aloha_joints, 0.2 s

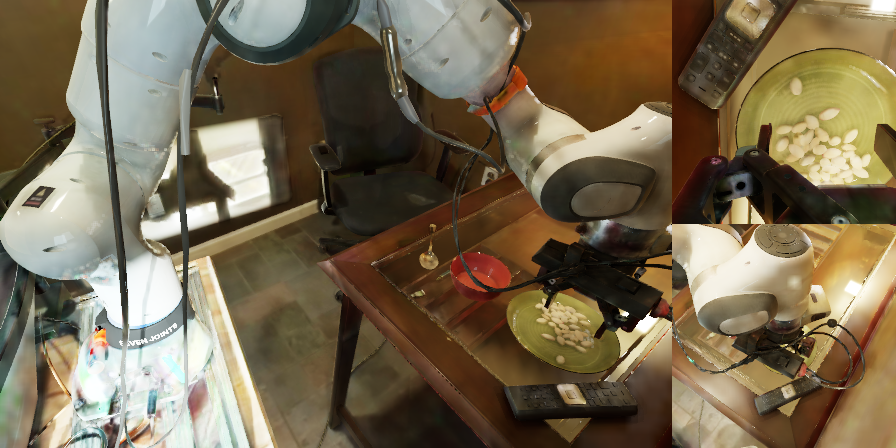R joints -24 34 -3 -97 3 134 -40, 606 -309 89, 2 0 -100, -20 98 0, 72. Camera 100 -485 577, 34 73 -59, 89 -45 -3
[-0.422, 0.595, -0.058, -1.699, 0.052, 2.341, -0.701, 0.86]

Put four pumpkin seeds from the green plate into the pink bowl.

[-0.429, 0.699, -0.015, -1.528, 0.010, 2.256, -0.862, 0.94]
